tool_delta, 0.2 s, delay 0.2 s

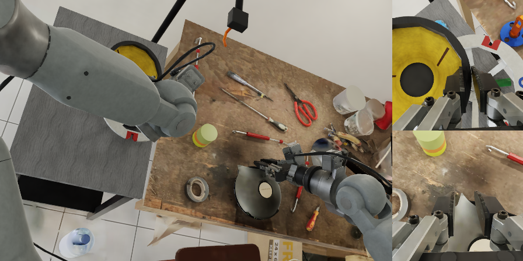R 589 784 270, -20 88 43, 91 0 41, 24. L 261 762 406, 17 84 51, 79 19 -58, 10. Camera 926, 42 84 35, 90 -44 0

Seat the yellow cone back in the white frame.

R500500500500500500499 L491542500488498495497
